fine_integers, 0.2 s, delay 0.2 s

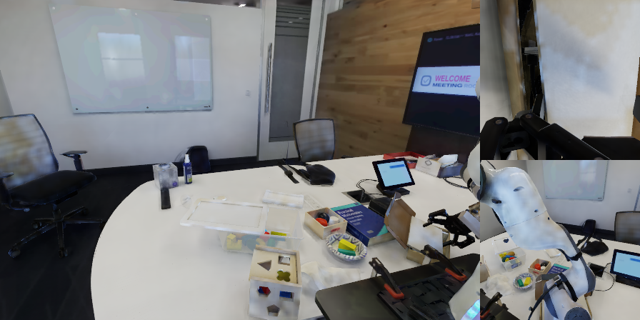R 362 -393 58, 49 32 -81, 70 41 59, 88. Camera -164 604 670, 90 -28 -35, -29 -96 2
36243,-39289,5818,13489,23884,7902,8760

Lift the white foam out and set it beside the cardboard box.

37960,-38397,5392,12902,23125,8814,8736
